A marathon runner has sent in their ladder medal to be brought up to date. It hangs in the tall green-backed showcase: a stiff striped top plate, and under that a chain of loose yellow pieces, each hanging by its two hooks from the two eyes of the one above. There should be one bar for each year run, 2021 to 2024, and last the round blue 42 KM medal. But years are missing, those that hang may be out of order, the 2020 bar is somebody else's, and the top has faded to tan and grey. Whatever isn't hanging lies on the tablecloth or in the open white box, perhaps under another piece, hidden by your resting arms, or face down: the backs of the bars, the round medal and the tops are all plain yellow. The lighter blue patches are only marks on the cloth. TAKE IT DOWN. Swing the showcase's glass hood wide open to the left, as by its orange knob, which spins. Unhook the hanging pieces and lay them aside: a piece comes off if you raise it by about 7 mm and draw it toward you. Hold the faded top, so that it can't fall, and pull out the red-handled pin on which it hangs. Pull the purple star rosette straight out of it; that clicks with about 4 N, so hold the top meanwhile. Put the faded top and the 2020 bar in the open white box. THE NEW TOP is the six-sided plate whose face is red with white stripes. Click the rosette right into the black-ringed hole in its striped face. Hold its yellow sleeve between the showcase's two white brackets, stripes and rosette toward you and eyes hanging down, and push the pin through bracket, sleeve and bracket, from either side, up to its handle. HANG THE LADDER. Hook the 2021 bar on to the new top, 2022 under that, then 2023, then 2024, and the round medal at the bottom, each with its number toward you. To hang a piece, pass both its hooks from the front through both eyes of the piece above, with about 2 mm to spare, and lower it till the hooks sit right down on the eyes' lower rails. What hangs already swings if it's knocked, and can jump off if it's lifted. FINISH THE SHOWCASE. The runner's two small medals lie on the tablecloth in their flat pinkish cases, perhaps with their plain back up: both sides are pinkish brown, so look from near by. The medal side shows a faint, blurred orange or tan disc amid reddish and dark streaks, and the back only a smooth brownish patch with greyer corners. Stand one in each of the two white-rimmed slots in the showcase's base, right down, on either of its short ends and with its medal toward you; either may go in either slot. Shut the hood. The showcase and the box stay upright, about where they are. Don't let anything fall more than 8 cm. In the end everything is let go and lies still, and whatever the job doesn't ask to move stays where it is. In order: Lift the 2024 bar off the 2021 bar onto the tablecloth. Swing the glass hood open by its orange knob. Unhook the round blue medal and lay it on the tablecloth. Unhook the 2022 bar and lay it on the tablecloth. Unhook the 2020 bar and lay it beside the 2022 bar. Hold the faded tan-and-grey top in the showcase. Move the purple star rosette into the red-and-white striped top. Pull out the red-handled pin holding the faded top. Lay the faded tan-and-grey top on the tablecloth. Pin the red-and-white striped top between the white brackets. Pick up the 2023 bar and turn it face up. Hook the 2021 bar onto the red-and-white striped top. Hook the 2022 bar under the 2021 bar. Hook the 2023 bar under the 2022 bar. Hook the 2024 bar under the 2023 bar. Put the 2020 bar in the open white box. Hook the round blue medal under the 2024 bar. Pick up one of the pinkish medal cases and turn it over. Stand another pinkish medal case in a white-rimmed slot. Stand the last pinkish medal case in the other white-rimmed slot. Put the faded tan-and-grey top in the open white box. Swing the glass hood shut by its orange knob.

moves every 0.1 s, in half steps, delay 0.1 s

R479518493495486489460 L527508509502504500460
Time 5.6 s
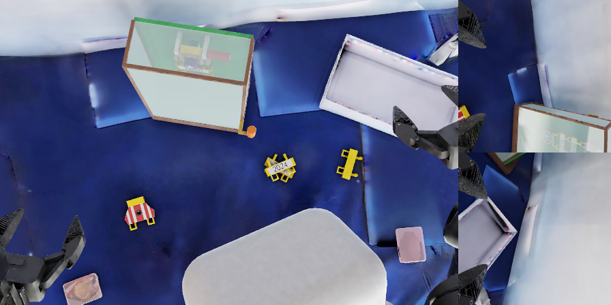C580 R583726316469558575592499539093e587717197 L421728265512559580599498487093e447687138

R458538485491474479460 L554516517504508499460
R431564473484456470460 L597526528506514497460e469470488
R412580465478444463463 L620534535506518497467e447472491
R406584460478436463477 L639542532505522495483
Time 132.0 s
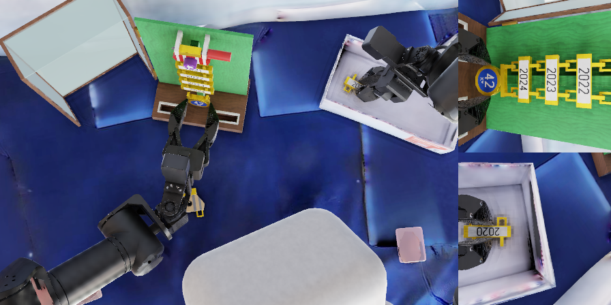C580 R573783337468593519552500586018e623679259 L483769325519521596598499480046e417710217

L499498508
L498496504
hold
L496500501
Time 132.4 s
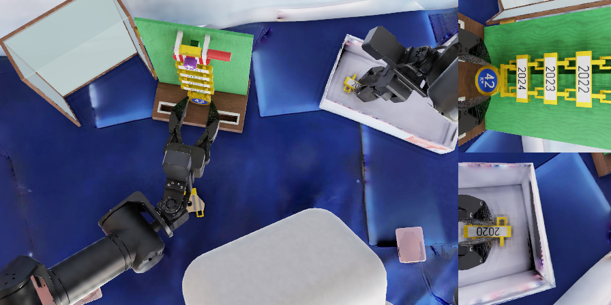C580 R573783337468593519552500586018e623679259 L483769327519522596598500480046e417710218

L496500501
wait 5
L500500502
L499500506
L501500508
L503500508
L505502505
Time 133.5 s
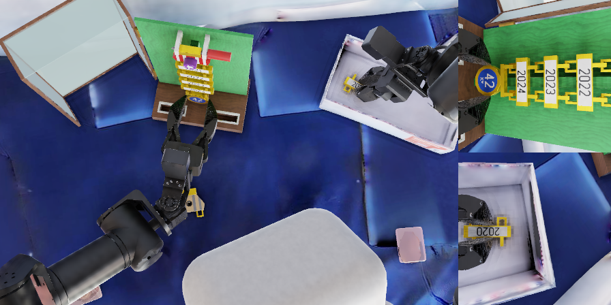C580 R573783337468593519552500586018e623679259 L482769328519522596598501480046e417709218

L504506502
L504506501
L504506499
L504502499
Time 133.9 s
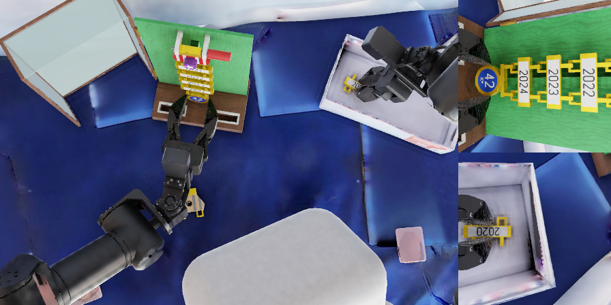C580 R573783337468593519552500586018e623679259 L482771328519522596598501481046e418710219

L504500501
L504500501
L504500501
L504500499
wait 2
R500500500500500500515 L502500500500500500516
R500500500500500500515 L502500500500500500516
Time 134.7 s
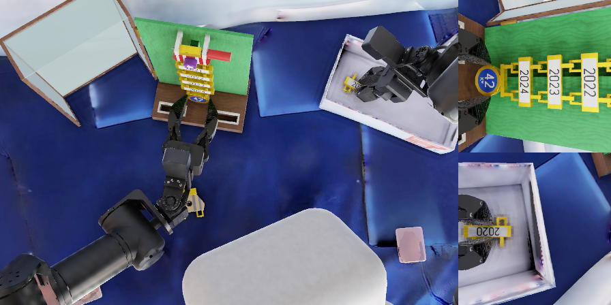C580 R573783337468593519552500586018e623679259 L482771328519521596598501480046e418710219

R500500500500500500512 L500500500500500500513
R500500500500500500505 L500502500500500500505
hold
hold
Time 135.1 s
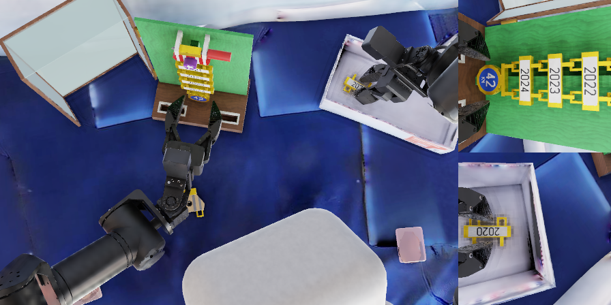C580 R573783337468593519552500586031e623679259 L483771328519522596598501480060e418710218

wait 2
R500472498 L495494477
R502446498502500500500 L491490457
R501404504 L476492420493500511500
R501378504 L463492396483500520500
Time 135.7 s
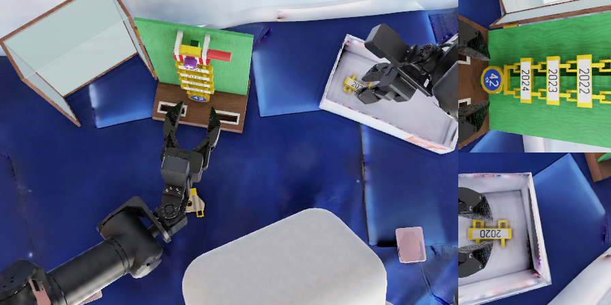C580 R573777335468593518552501586031e626676258 L481769322518522596598502481060e414708216

R504386482504494501500 L448498387469502536500
R512408455502488498500 L438502387459504549500e418426461
R528466409499482496500 L437492391457508549500e431426471
R530504389501478496500 L435490393458508547500
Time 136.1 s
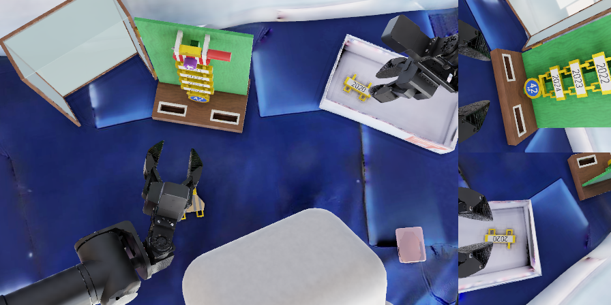C580 R575757329467593518546499589031e634664252 L469771299509549587594525476060e399696209

R539534366497478494500 L434490397456512547500
R537534366497476494500 L436492399454516543500
R539532366497476496500 L436490403455520541500
R539532366495478495500 L432492403453522540500
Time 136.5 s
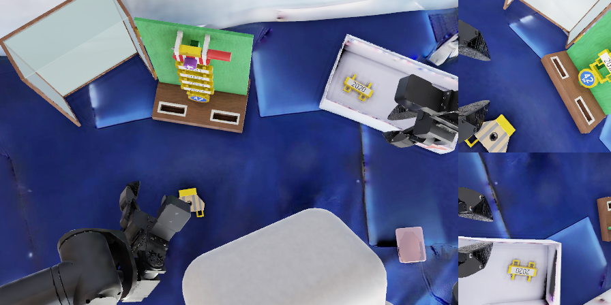C580 R582761305467594513530497595031e641652238 L456772275494578563578542455060e391685209

R541532364495478495500 L433492407451522534500e498492514
R537530368497476496500 L433494409450524532500e504500517
R541530364497478496500e498434484 L433498407448524528500
R537528364496478498500e495440495 L433502407447526523500
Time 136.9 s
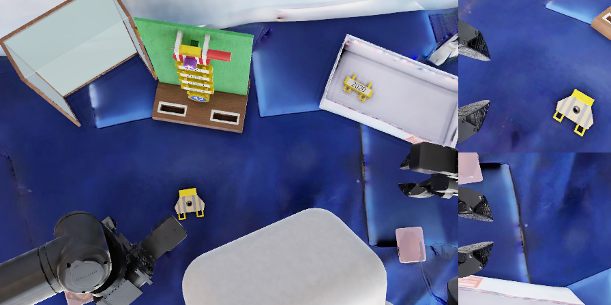C580 R589767279468594507513497599031e643640229 L442772251481593530558536426060e390682213

R541530364494478497500 L431504405445526521500
R537528368494478497500 L433504405443526517500
R533522397494484497500 L445504426456520513500e497452570
R524516424496490498500 L452498450470516510500
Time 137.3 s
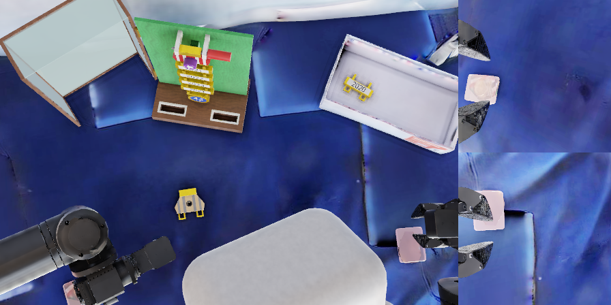C580 R596772254468595501497498600031e642632228 L429773231472596496540508409060e391680221

R514508466 L475498475485510506500
R506502485 L491498495496504503500
hold
hold
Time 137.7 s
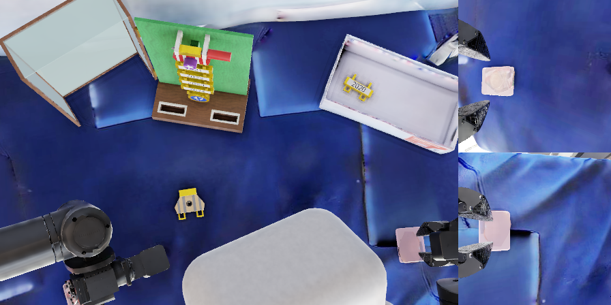C580 R598774247469595499494499600031e642631228 L425773226468594488534500406060e391675227

hold
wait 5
R496510499498500502540 L493524493500498500512
R494518499498498502540 L483548488500496500512
R494524501500498500540 L486550484498496500510
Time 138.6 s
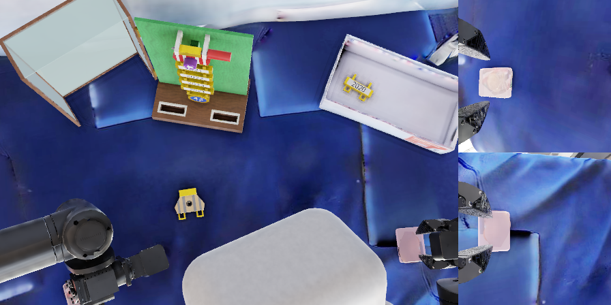C580 R598775247469595498493500600049e642632228 L424776226468594489535501406065e391676227

R496524501500500500529 L491542489498496500505e502502502
R496526501500500500518 L497532494e502494514
R496526501500500500509 L496522498
R496530499 L498510498
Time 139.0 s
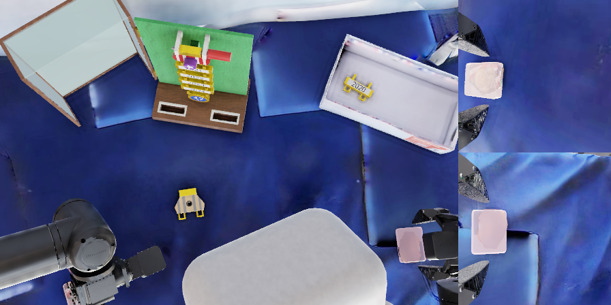C580 R596780247468595498493500600086e643637229 L422784225468594487537500407072e391677226

R500534500
R502530500 Le501484520
R504524501 Le501480524
R504514501
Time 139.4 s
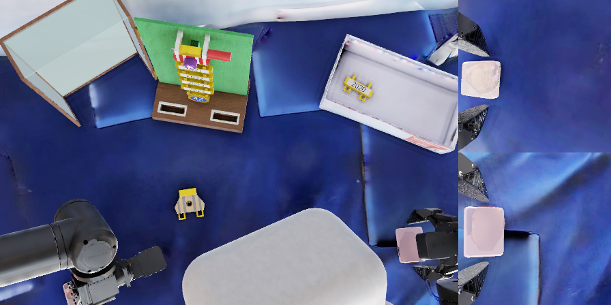C580 R596785247468595498493500600087e643643230 L422785224468594487537500407072e392677228

R502506500
hold
hold
hold
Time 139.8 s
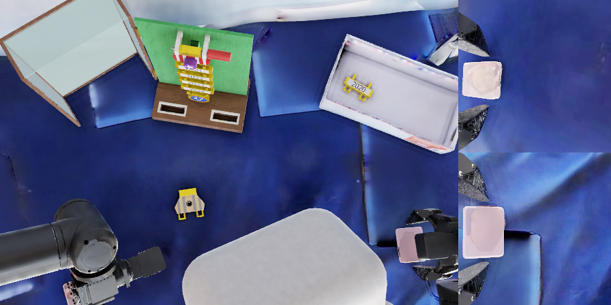C580 R596786247468595498493500600087e643644230 L422785224468594487537500407072e392676229

hold
hold
hold
hold
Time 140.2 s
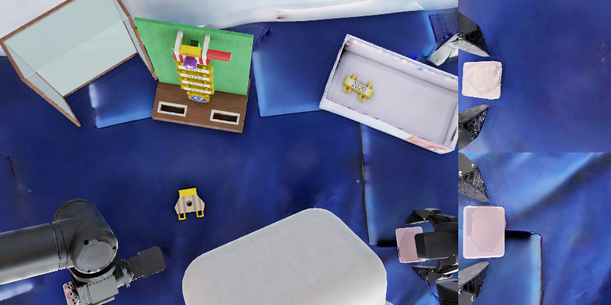C580 R596787247468595498493500600087e643644230 L422785224468594487537500407072e392675230

hold
R502500500500500500473 L500500500500500500470
R502498500500500500473 L500500500500500500470
R500498500500500500479 L500500500500500500475
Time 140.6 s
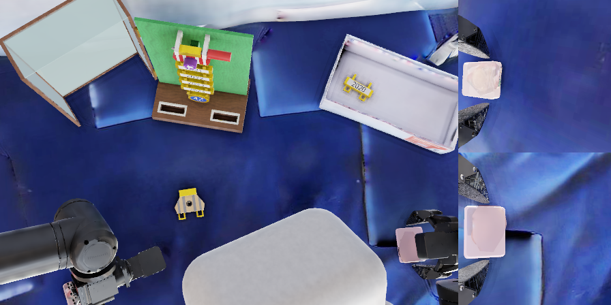C580 R596787247468595498493500600077e643644230 L422785224468594487537500407059e392675230

R500500500500500500491 L500500500500500500489
R498500500500500500491 L500500500500500500490
R500498500500500500491 L500500500500500500490
hold
R500468500 L500470500
R498440500 L500440500
